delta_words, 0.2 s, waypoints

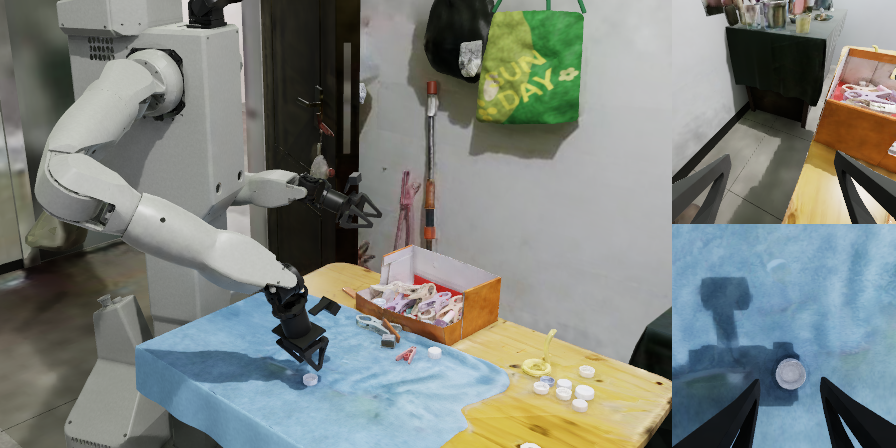R -56 839 1453, 24 95 21, 66 0 -75, 51. L 104 734 2049, 89 32 -31, -33 1 -94, 89. Camera 889, 0 34 94, 100 0 0

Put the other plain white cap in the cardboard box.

R right 1 down 16 near 1 tipaway 0 open 1 L left 1 up 1 near 2 close 1
